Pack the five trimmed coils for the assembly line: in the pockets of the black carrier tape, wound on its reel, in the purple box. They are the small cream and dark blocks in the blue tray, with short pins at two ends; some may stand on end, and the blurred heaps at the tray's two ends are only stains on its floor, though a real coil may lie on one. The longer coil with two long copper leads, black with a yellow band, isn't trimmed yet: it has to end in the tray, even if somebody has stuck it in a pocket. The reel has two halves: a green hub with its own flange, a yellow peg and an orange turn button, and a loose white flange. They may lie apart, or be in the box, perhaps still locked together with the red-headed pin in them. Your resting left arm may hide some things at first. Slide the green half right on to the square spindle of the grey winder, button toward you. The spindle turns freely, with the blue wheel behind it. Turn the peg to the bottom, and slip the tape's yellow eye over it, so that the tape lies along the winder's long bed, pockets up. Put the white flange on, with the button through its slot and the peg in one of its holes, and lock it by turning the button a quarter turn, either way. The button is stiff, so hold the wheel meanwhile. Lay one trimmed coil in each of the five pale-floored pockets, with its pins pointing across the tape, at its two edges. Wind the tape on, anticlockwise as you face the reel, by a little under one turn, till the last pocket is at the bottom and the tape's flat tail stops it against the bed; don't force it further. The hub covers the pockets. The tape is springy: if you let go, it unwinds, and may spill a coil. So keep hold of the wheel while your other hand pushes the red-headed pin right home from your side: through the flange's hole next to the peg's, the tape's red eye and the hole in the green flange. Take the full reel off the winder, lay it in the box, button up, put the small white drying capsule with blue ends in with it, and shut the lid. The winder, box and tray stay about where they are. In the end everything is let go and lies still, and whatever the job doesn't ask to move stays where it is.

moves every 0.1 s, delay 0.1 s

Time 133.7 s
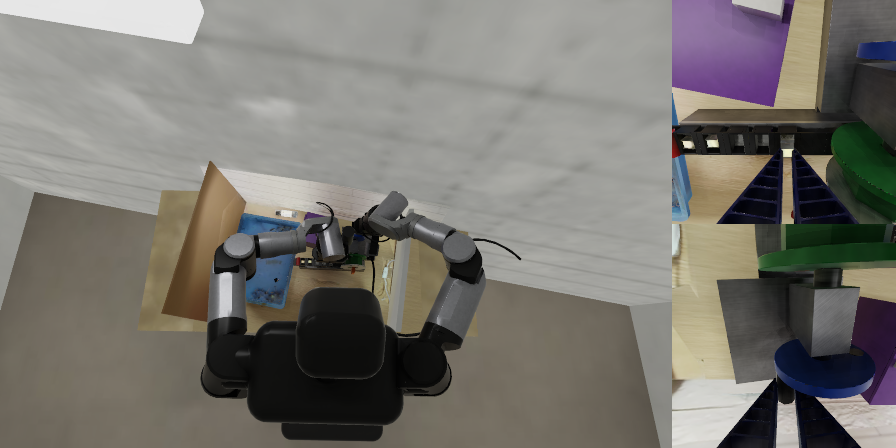C573 R522822338483599500402483505017e575719293 L494826312501600500600499495010e434737297

L500502499499500501510
L500500499500500500508
hold
hold
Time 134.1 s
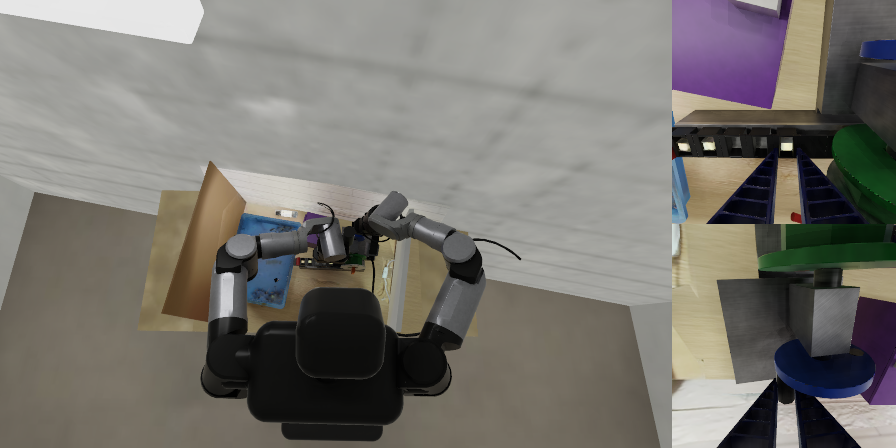C573 R522822338483599500402483505017e575719293 L494826312500600500600500495020e435737297

hold
L499486500
L499471500
L501476502
